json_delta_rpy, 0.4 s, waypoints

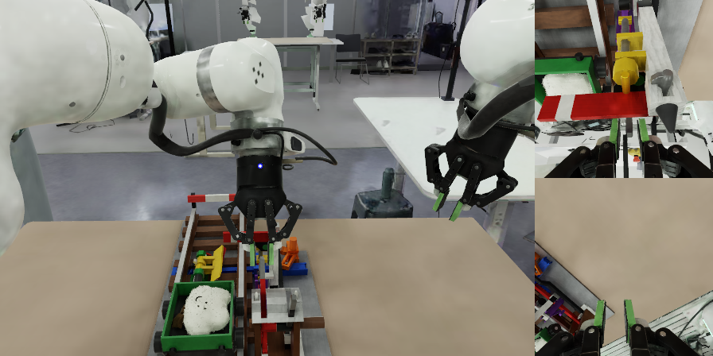R 443 -316 240, 11 18 -98, -65 -73 -21, 19. L 405 -17 170, -48 -3 -88, 7 -100 0, 19. Camera -108 -34 557, 90 1 -43, 1 -100 -1

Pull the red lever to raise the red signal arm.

{"right": {"position": {"x": -0.1, "y": 0.0, "z": 0.0}}, "left": {"position": {"x": 0.3, "y": 1.0, "z": 0.1}, "rotation": {"roll": -0.1, "pitch": -0.6, "yaw": 0.0}, "grip": 0.00}}
